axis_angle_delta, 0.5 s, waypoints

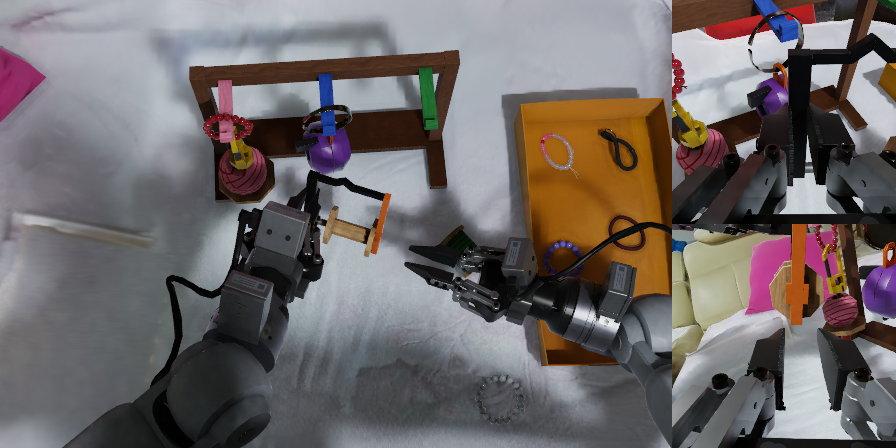R 461 -36 171, 25 97 0, 93 -24 -27, 23. L 510 93 239, 87 -23 -43, -26 -97 0, 12. Camera 146 40 1229, 32 2 -95, 7 -100 0

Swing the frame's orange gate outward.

right position: 0.5 2.7 0.0; gripper: 2.3
left gripper: 0.0
